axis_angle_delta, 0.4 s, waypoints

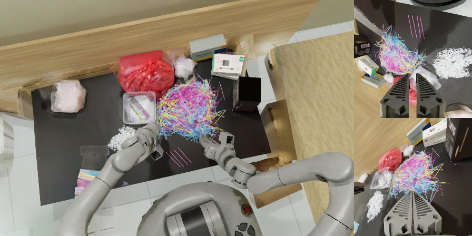R 525 -162 102, 63 18 -76, -29 -85 -44, 0. L 634 30 164, 37 -25 -89, -15 93 -33, 22. Camera 353 27 1416, 22 -8 -97, -33 -94 0

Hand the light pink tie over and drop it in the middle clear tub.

right position: -1.7 8.7 2.7; rotation: 0.79 -0.20 0.59 25.5
left position: -6.0 -2.3 0.8; rotation: -0.59 0.64 -0.49 18.7; gripper: 2.4
